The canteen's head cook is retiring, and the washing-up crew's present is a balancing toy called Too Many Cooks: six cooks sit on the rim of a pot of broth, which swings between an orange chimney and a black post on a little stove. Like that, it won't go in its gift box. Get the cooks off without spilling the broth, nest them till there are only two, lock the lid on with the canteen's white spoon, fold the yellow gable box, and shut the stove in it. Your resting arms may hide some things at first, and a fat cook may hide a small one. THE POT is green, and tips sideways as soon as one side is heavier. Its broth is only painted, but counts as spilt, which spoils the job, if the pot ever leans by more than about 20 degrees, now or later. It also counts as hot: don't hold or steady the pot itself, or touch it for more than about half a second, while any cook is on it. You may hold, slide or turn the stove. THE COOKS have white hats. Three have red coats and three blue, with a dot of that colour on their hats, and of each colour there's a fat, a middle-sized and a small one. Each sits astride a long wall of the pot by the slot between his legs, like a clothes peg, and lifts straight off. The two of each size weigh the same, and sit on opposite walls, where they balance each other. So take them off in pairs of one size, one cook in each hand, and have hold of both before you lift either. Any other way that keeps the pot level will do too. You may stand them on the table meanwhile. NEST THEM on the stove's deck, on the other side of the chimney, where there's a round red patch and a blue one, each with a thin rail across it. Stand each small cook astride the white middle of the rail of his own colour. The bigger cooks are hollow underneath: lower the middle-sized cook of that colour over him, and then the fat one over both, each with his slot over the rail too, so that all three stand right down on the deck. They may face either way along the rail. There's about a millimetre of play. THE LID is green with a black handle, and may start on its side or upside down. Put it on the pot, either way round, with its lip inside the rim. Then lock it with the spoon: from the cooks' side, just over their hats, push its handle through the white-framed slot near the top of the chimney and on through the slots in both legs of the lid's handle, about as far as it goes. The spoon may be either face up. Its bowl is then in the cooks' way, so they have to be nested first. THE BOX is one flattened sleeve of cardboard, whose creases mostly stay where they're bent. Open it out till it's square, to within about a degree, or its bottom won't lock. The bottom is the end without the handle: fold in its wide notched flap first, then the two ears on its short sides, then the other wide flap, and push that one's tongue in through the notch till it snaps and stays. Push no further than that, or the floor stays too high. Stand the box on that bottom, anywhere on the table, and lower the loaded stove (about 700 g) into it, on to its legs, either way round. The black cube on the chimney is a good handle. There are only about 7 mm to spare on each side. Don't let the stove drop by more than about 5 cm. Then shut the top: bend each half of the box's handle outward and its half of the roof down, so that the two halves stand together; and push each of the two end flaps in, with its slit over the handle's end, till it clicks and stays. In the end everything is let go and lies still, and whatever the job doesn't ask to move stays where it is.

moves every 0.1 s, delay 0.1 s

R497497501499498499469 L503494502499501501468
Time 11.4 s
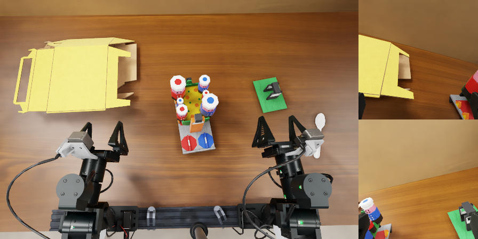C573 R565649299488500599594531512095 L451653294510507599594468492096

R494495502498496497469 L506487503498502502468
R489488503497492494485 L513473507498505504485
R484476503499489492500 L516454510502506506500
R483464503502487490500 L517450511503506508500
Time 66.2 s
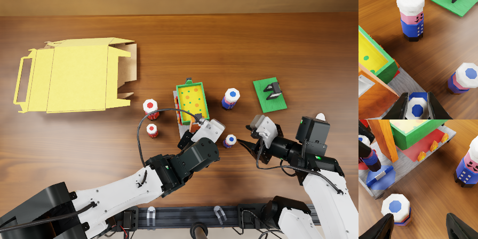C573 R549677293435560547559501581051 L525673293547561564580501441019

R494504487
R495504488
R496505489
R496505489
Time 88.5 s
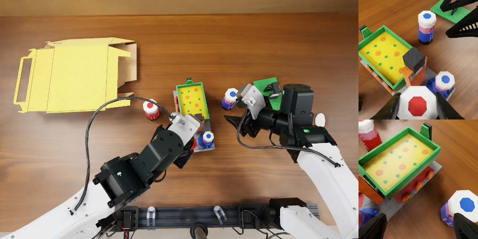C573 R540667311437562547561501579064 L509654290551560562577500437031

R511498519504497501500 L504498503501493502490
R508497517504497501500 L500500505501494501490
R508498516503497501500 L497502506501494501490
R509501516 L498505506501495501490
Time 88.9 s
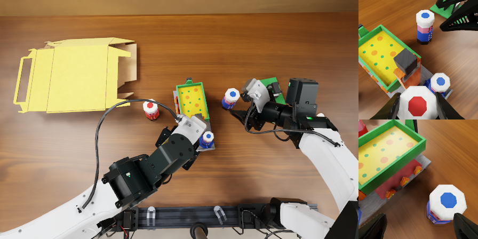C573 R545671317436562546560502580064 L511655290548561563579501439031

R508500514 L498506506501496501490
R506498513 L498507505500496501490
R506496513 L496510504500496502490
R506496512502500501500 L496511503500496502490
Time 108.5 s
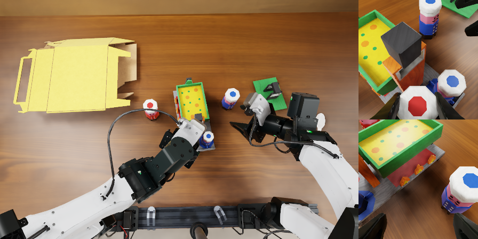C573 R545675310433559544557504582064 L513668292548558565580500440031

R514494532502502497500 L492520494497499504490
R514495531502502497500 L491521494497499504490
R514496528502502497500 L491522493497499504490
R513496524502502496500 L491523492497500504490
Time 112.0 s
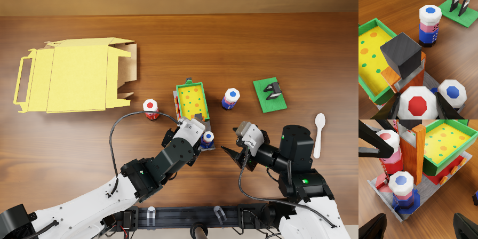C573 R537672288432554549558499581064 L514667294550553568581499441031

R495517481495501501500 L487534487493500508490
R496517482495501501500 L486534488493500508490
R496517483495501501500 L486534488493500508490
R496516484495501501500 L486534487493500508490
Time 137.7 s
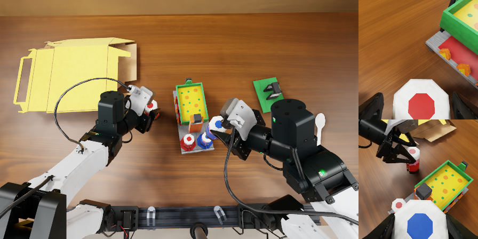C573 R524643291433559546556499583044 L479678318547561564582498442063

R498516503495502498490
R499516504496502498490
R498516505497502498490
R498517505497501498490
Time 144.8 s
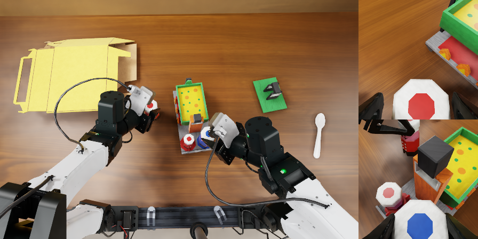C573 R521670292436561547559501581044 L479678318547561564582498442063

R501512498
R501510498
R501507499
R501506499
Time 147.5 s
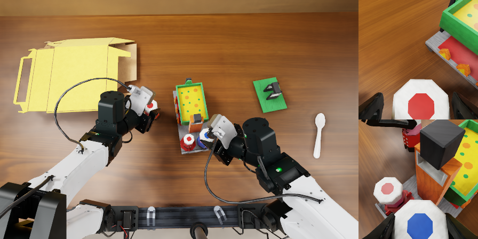C573 R521673291435562544558503581044 L479678318547561564581498442063

hold
hold
hold
hold
R500500502501500499514 L499500500501499500471
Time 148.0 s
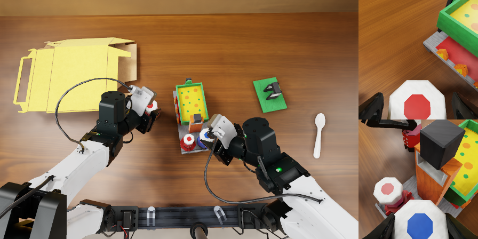C573 R521673291435562544558503581044 L480678318547561563581497442063

R500500501501500499508 L499500500501499500471
L499501499500499501486
R501497502 L499502498500500501491
R501497502 L499501498500500501491
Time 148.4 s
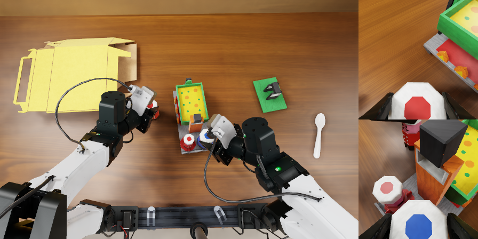C573 R521674291435562544558503581052 L480678318547560564581498442044

R501497502 L499501498500500501491
R500497502 L499501498
R501486505504501501500 L499495498
R501474508506502502500 L499489497
R504467507506502501500 L503475492
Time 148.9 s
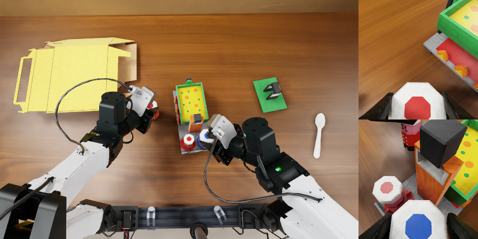C573 R521673291435562544558502581052 L480678317547561564582498442044

R507464506506501501500 L507461490
R509470501505501501500 L513452488504500498490
R509475497504500501500 L516446490507499497490
R508477494503498502500 L518447488507499496490
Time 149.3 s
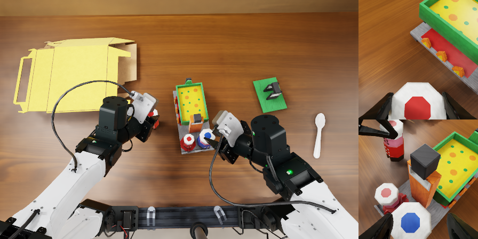C573 R525665291437561548560499580052 L483671308546566560580497441044

R504480497503498503500 L512458495506498496490
R505488493503497503500 L512459494506497497490
R508497487501497503500 L514458489505497497490
R512504482500497502500 L517453483505498497490
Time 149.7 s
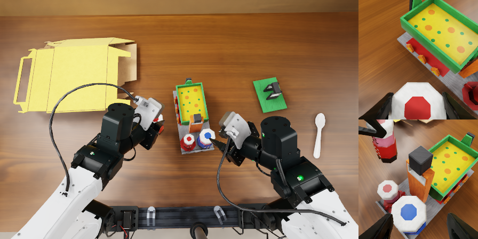C573 R527661290436559550560498580052 L486665301547565559580498440044

R509509483498496502500 L513455492506497496490
R508516482497495502500 L514456493506496495490
R508517482498495503500 L517458489505495496490
R508518481498495503500 L520457486505496496490
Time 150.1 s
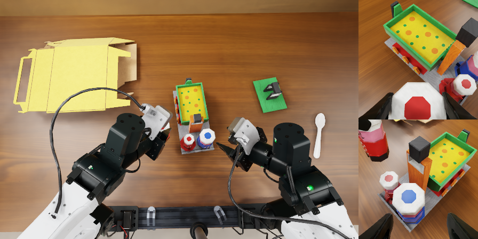C573 R533662286435557550561498580052 L493657292548565558578498438044

R507522481499494504500 L526457492505495495490
R505526482499494504500 L527461497504494496490
R503527482498494503500 L525468500503494497490
R499518486498494503500 L521477505502494497490
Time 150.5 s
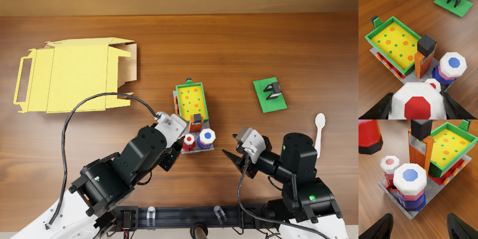C573 R536667283434555551560498580052 L502650287549564559577499436044

R497510490498495502500 L518481509503494496490
R496506492498496502500 L517482511503495495490
R497506493498497502500 L517480510504496495490
R498506494497497502500 L513481511504497495490
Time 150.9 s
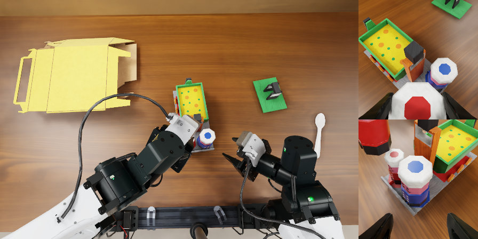C573 R536669282432554550558498582052 L507650287547565560579499438044

R498507494497498502500 L510484511504497495490
R498506495497498501500 L508487512503497495490
R498505496 L507491511503498496490
R499502498 L506495510502498497490
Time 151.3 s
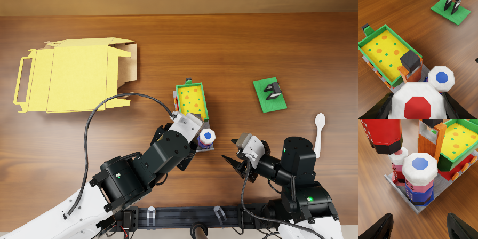C573 R536670280430554548556500583052 L509649289548562561579498439044

R499502499 L504496509501498498490
L502498507
L501497506
L502495505
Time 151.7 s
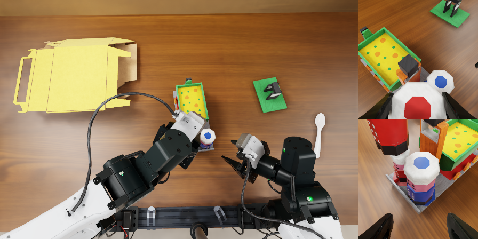C573 R536670280430554547556501583052 L510650289549562562579498439044

L502495505
L502495505
L501495505
L501494504
L500494504
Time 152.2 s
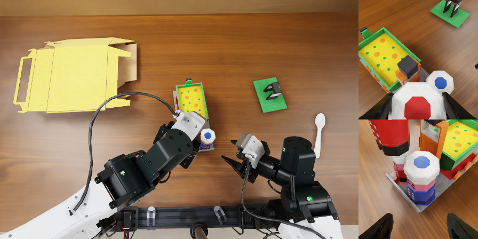C573 R536670280430554547556501583052 L511650290548562562580498439044

L501494503
L501494502
L501494502
L501494502
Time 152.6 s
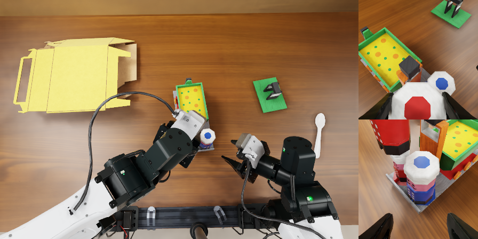C573 R536670280430554547556501583052 L510650290548562562580498440044

L501496501
L501498500
hold
hold
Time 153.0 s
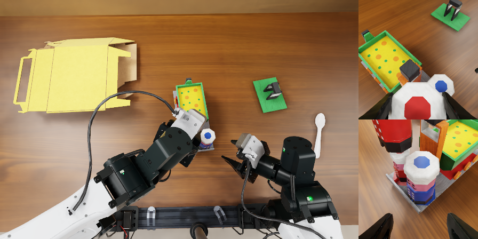C573 R536671280430554547556501583052 L511648291549561563580497440044

L500501500
hold
L500504499
L500507499
L500511499
L498516497498501503490
L497518496498501504490
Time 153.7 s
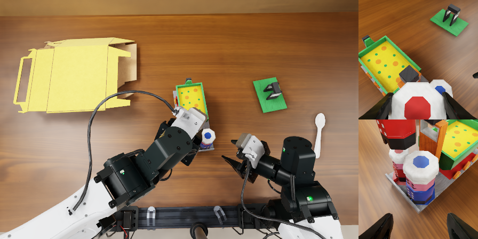C573 R536671280430554547556501583052 L512647291550559564580497440044

L496518495497501504490
L496517495498501504490
L496517495498501504490
L496517495498501504490
L496517495498501504490
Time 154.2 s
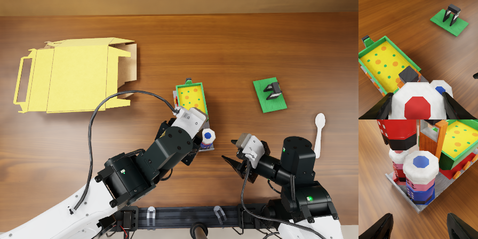C573 R536671280430554547556501583052 L512648291550559564580497440044

L497513496498501503490
L498507498
L499504499
L500502499
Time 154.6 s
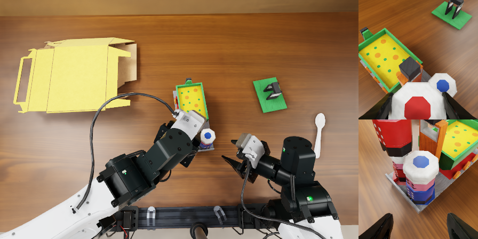C573 R536671280430554547556501583052 L511651291548561563580498440044

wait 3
L501501499
L501502499
L500503499
L500504499
L501504499
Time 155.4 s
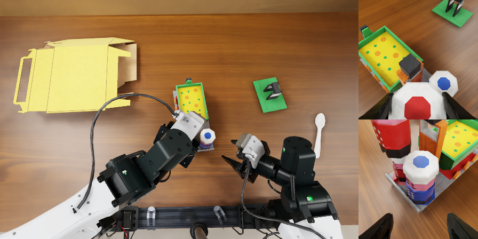C573 R536671280430554547556501583052 L510652290548562562580498440044

L501504499
L501504499
L501505500
L501505500
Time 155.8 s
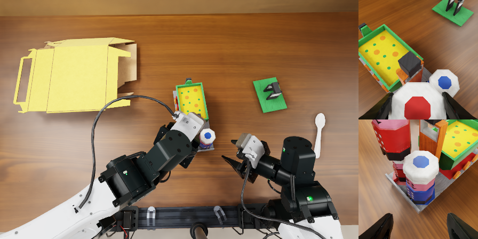C573 R536671280430554547556501583052 L510653290548561563580498440044

L500506499
L500506499
L500506499
L501505500
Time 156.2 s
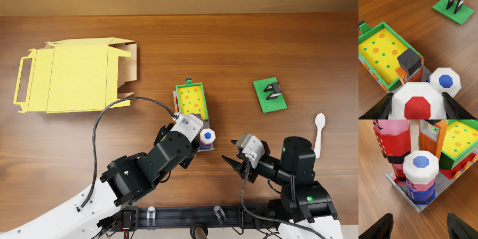C573 R536671280430554547556501583052 L510655290548562562580498440044

L501505500
L501506500
L500506499
L500506499
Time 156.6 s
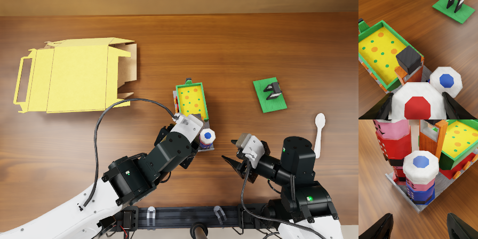C573 R536671280430554547556501583052 L510657290548561562580498440044

L500505499
L501505500
L501505500
L501506500
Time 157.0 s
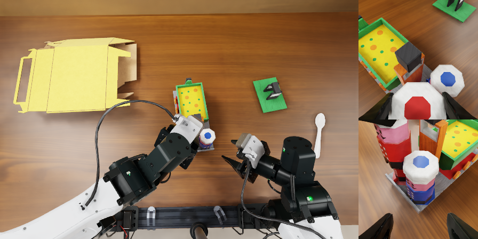C573 R536671280430554547556501583052 L510658290548561563580498440044

L500507499
L500508499
L500508499
L501509500
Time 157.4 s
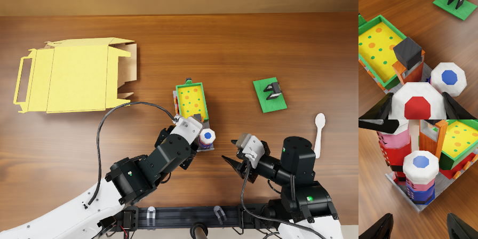C573 R536671280430554547556501583052 L510660290548561563580498440044

L501509500
L500507499
L500507499
L501507499
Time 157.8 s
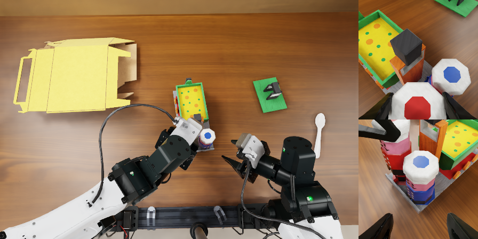C573 R536671280430554547556501583052 L510663290548561562580498440044

L501506500
L500506500
L500506500
L501506499
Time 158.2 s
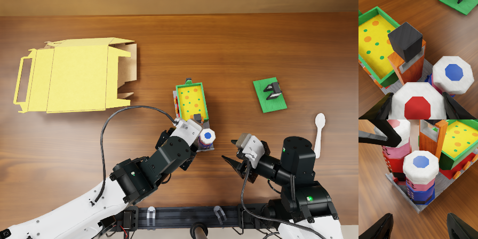C573 R536671280430554547556501583052 L510665290548561562580498440044

L501506499
L501507500
L500506500
L500506500
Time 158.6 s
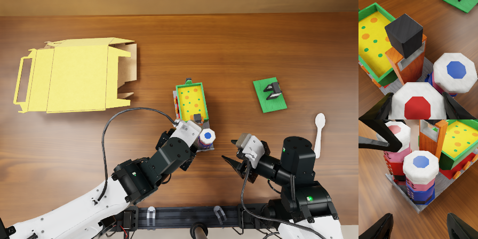C573 R536671280430554547556501583052 L510668290548562562580498440044

L501507499
L501506499
L500507499
L500507500
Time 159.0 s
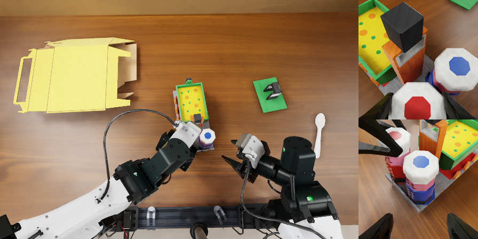C573 R536671280430554547556501583052 L510669290548561562580498440044

L500506500
L500504500
L500502499
hold
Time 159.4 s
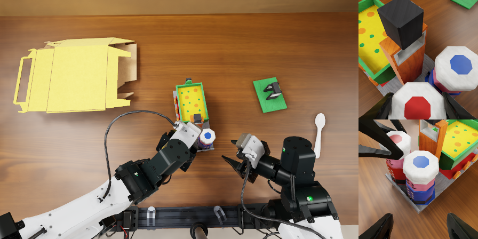C573 R536671280430554547556501583052 L510670290548561562580498440044

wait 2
R504495507501500497512 L500501500500500500514
R507490514502501494512 L500501500500500500508
R512490521502498487507 L502489501501500498500
R516488527504496482500 L504477502502500497500
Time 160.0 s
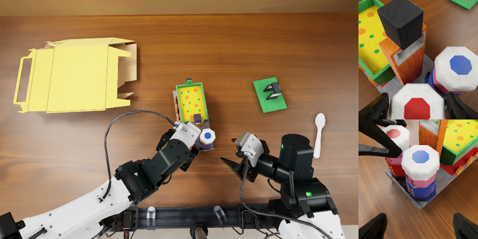C573 R537672281432559543556503583064 L511670290549561563580498440052

R520492531504493477500 L502468500502500497500
R522495532504492475500 L502456499503500495500
R522494533505490474500 L496453503504503493500
R521495532505489473500 L489456506504505492500
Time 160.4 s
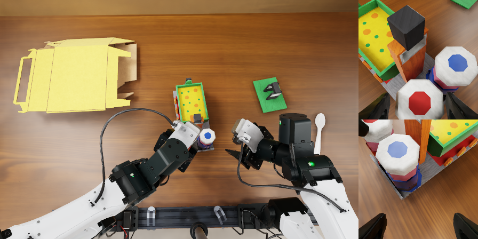C573 R541673287442574535549498587064 L509666289548562562580499440052

R521494533505489473500 L481463508505511492500
R522495533504489473500 L479466508506516492500
R523496533503489473500 L478470506507521494500
R523496532503489473500 L479477501507525496500
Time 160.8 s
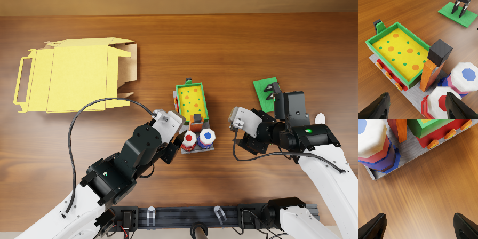C573 R547674297462589526537489592064 L498655295556555563577495436052

R523496533502489473500 L481480499506527496500
R524496532502490473500 L484479498507529494500
R524496532501490472500 L485472499509530493500
R525496532501490472500 L486467501511530492500
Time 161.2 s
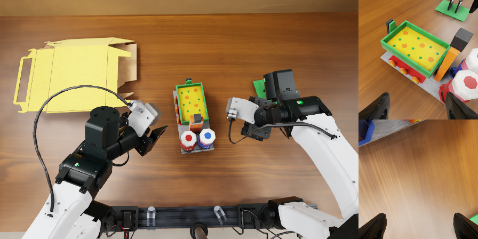C573 R552676304481596521525484595064 L487655297565554554567494426052

R525496532501490472500 L486467501512530491500
R526496532500490472500 L486470501513529491500
R525495531500490472500 L485472502514528491500
R525494532500490472500 L483471504516527491500
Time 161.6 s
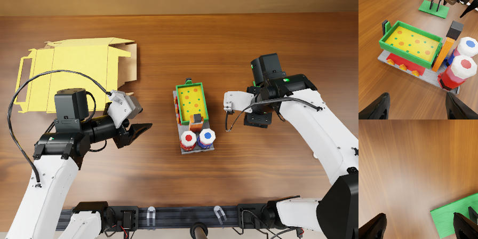C573 R558677312505598517511483598064 L478653298578551537549486414052

R525494531499491472500 L490472507519521493500
R526494532499491472500 L497474509522514495500
R526494532499491472500 L502478505517508496500
R526493530498490472500 L502482502510504496500
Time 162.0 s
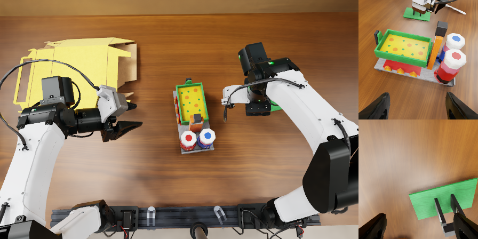C573 R565679322530594515497485599064 L474649299586544526532494405052

R520491522499492479500 L501484502506502496500
R520492519499493481500 L501485502504501496500
R519493517498494482500 L501488502503501497500
R519495517497494482500 L501492501
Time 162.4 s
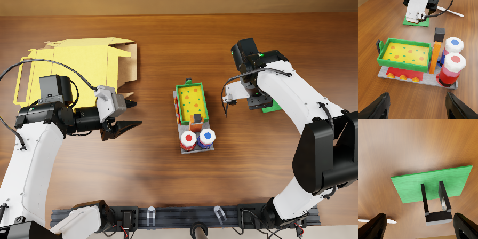C573 R569679327545588515489489599064 L475647299587541526530498405052

R514495513498495486500 L500496501
R512494511498496488500
R511492512499496489500
R511494512499496489500
